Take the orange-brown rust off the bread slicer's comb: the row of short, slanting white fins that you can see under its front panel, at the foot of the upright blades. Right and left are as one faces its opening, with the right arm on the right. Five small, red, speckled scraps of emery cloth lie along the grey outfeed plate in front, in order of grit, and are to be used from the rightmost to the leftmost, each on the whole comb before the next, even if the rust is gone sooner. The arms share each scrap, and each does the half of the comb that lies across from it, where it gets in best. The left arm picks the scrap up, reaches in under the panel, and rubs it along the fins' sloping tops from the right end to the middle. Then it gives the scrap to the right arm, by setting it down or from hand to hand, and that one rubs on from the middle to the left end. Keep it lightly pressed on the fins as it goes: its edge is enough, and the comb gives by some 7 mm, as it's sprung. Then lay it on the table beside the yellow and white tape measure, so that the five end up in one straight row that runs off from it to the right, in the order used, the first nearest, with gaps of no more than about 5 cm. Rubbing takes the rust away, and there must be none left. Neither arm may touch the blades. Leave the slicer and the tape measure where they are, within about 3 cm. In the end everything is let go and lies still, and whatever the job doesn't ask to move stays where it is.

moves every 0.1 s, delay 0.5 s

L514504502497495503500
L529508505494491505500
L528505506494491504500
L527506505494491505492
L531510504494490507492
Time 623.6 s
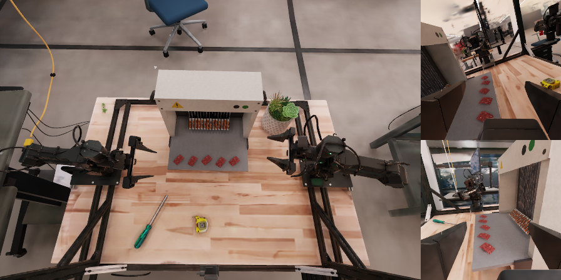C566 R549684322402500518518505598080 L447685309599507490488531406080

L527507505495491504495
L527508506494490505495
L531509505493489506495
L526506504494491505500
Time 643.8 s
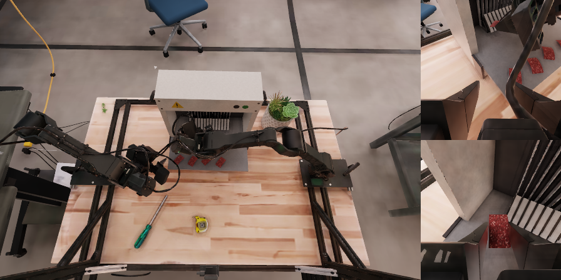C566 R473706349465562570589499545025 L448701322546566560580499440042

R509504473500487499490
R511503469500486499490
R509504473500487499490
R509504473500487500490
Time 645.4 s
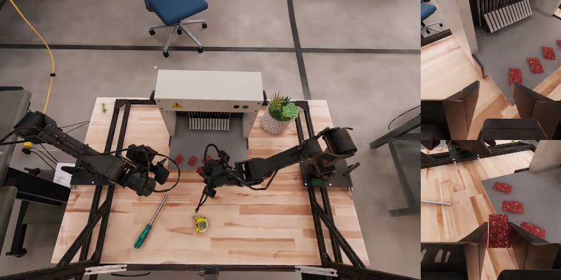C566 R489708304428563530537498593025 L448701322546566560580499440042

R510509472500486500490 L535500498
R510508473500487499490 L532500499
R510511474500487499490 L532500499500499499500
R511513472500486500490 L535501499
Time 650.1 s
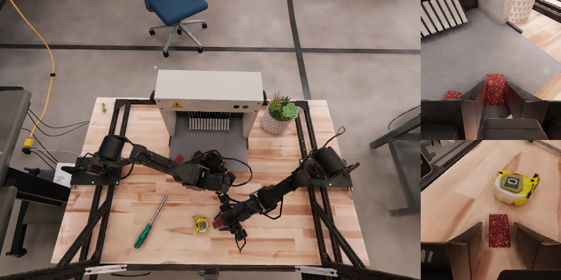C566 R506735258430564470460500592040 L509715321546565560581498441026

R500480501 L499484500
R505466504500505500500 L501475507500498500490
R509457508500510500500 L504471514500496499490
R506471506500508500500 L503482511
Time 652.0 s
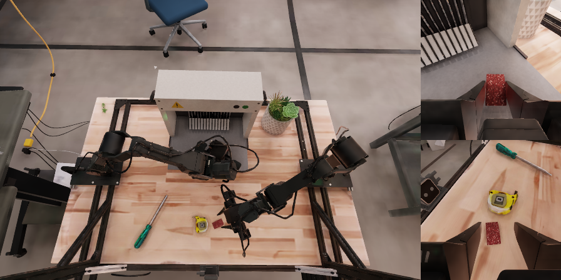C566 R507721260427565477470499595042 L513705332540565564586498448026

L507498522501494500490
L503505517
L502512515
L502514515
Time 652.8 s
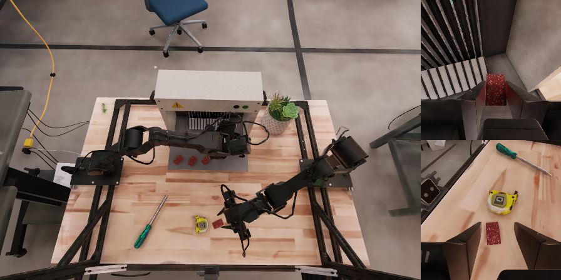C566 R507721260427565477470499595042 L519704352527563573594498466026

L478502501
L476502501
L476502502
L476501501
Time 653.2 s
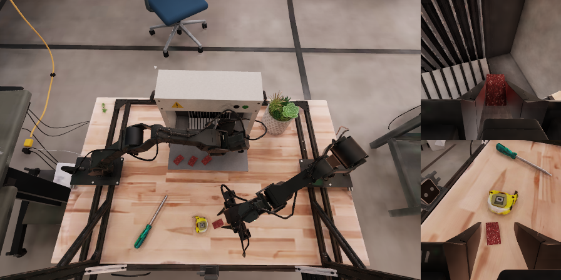C566 R507721260427565477470499595042 L519708357527563573594498466026

L475501501
L476502501
L476502501
L481502501
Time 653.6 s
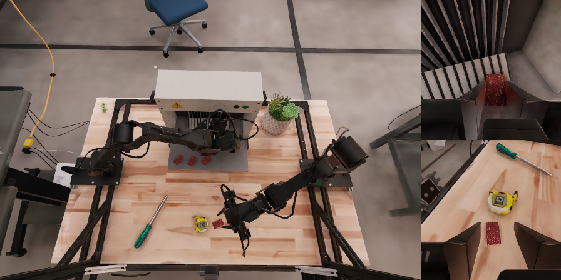C566 R507721260427565477470499595042 L511708357528563572594498466025

L486501501
L492497498
L495494495
R507494511500508500500 L498492484499493500490
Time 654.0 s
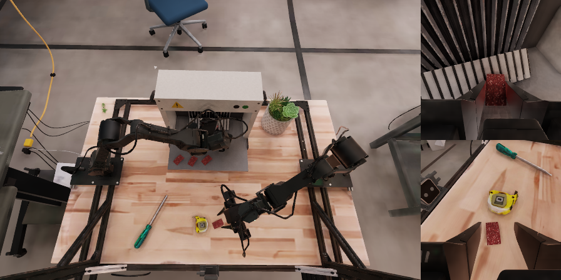C566 R507721260427565477470499595042 L501708358528563572594498466025

R516488521499515500500 L499492475498487500490
R520485527499520500500 L502499475498484500490
R520485527499520500500 L506507480498484500490
R520485526500520500500 L507512485498484500490
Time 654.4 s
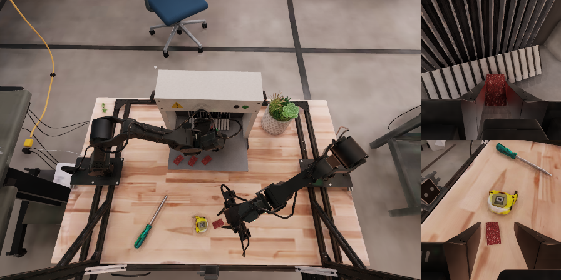C566 R507721260427565477470499595042 L496708358528563572594498465025

R519486526500520499500 L508513484498484500490
R516488526500520499500 L505513491499490500490
R514490527500520500500 L501513497499497500490
R511491527499520500500 L501512500
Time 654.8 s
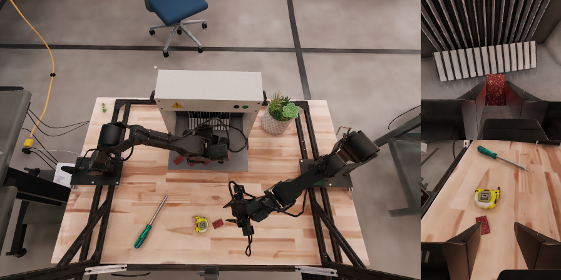C566 R513716267424564492489500599042 L497706349515565575598498482025

R509493526499520500500 L500509500
R507495526500520500500 L500504500500500500518
R505496527500520500500 L500502499500500500518
R505498527500519500500 L500490497500500500516
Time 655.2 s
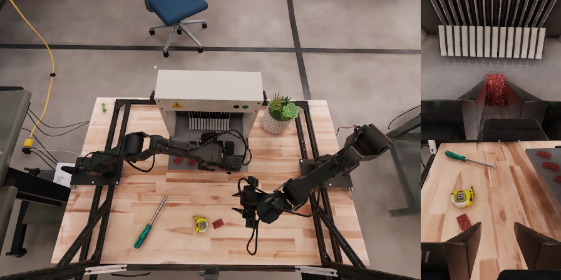C566 R519711278425565513516499599042 L499712344501566575600498500025

R505498526500520500500 L499479495
R504498526500520500500 L487477489500505500500
R503498525500519500500 L476481486500510500500
R502499516500512500500 L482490490500508500500
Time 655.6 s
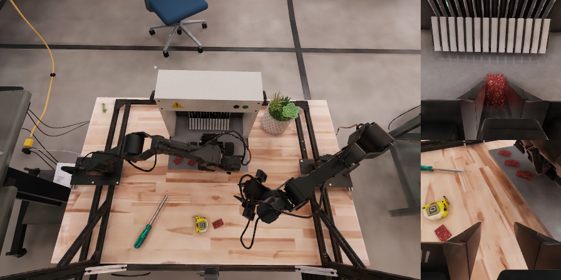C566 R522708287430565531540499592042 L499714345502566575600498499026

R500499515500510500500 L481495491501509500500
R500499518500512500500 L473498489501512500500
R500499518500513500500 L473499488500512500500
R498499518500513501500 L473498489500512500500
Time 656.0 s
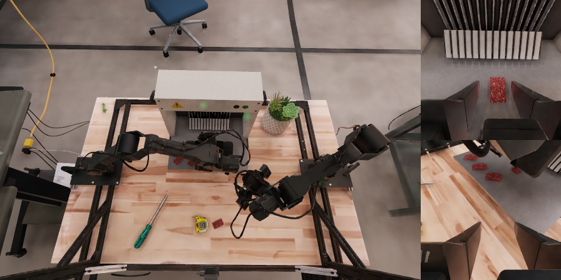C566 R523707298441565549564499577042 L497708343503566575600498498042

R496499520499514500500 L469498488500513500500
R496499519500513500500 L472499488500512500500
R494499519500513500500 L472499487500512500500
R491501521500514500500 L469498487500513500500
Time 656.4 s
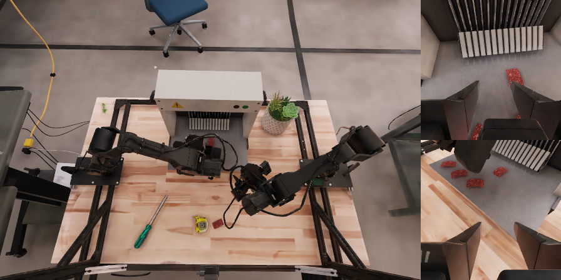C566 R524707306453565560578499563042 L486705338516566574598499480042

R492500521500513500500 L473498488500512501500
R487500521500513501500 L472498488500512501500
R482500524500514501500 L469497487500513500500
R482500522500513500500 L472499488500513500500
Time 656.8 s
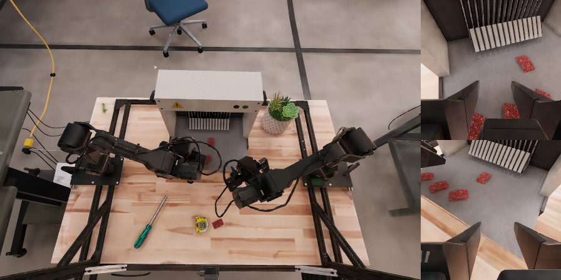C566 R522706313463565567587499549042 L476704334526566571594499466042

R480501521500512500500 L474499489500512500500
R475502521500511500500 L472498489500511500500
R476502522500510500500 L474498488500511500500
R485502514500507500500 L483499493500508500500
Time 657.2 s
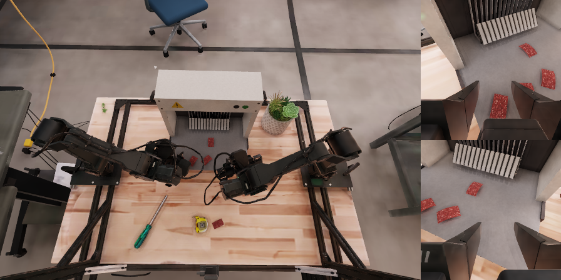C566 R517707322477565573595499531042 L463702328539566564586499449042

R487501511500505500500 L493500497500503500500
R487501511500505500500
R487501511500505500500
R490501508500505500500
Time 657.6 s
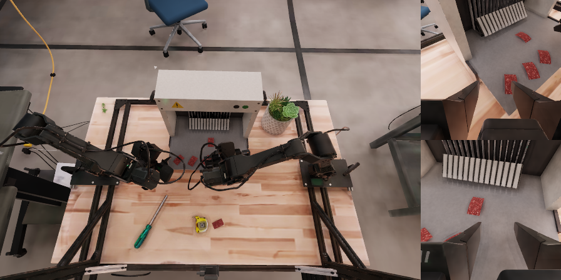C566 R510708331488565575599499516042 L453701324548566558578498437042

R492501506500504500500
R494500506
R495500505500502500500
R496501504
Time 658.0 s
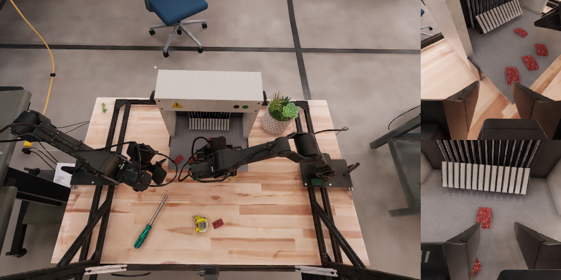C566 R503709337496565576600500506042 L449701323552566554573498432042

R496500503500502500500
R497500504
R495500503500502500500
R498501503
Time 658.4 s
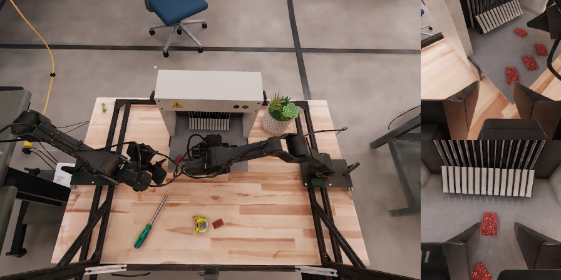C566 R500709340499565576600500501042 L449701323552566554573498432042

R498501502
hold
hold
hold
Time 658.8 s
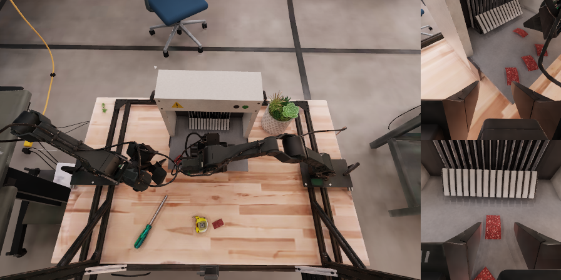C566 R498709341501565576600500499042 L449701323552566554573498432042

hold
R499511505
R498521510500501500500
R499522509
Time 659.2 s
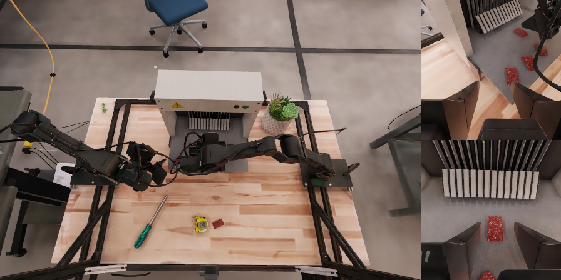C566 R498710342502564576600499498042 L449701323552566554573498432042

R500516505
R500511502
R500508501
R500505500500500500460
R500503500500500500460
R501502500500500500471
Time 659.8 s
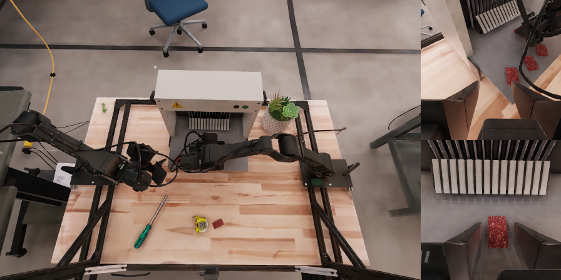C566 R497716345503565576600499497042 L449701323552566554573498432042

R501502500500500499476
R501502500500500499476
R500502500499500500476
R501489501500498500490
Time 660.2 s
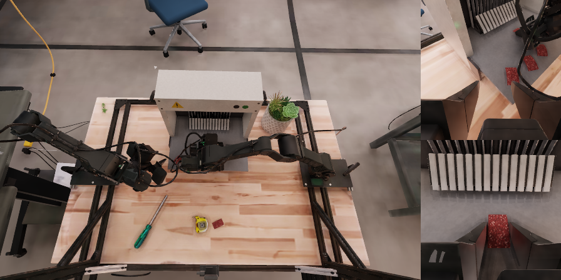C566 R497718345502564577600500497027 L449701323552566554573498432042

R501476504500497500490
R499475510501490500490
R497476518503484500490
R496482520504481500490
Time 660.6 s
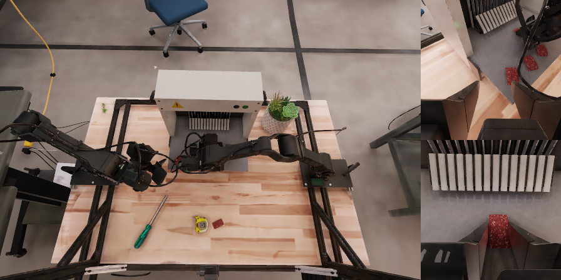C566 R497718345502564577600500497025 L449701323552566554573498432042

R496483520504481500490
R498490511502489501490
R499495504501497501490
R501498500
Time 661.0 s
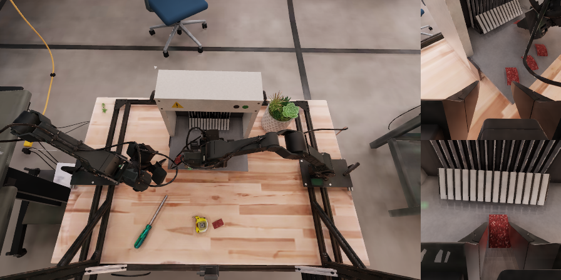C566 R497712347495564576600500506025 L449701323552566554573498432042

R501498500
R500498500
R500497501
R500498501
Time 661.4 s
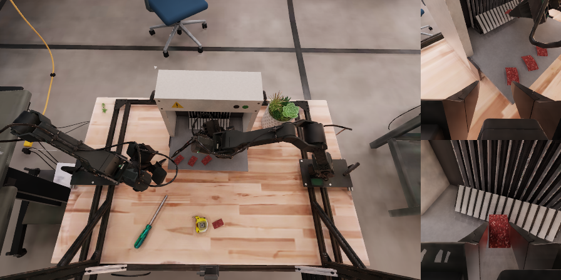C566 R495707353478562576596499528025 L449701323552566554573498432042

hold
hold
hold
R499506507
R498512512
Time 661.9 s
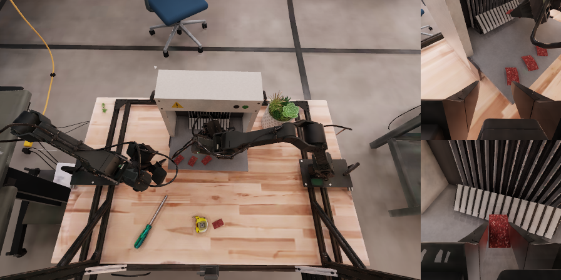C566 R496707353479562576596500527025 L449701323552566554573498432042

R499514513
R500513510
R495507505
R491503502500498500490
R484500501
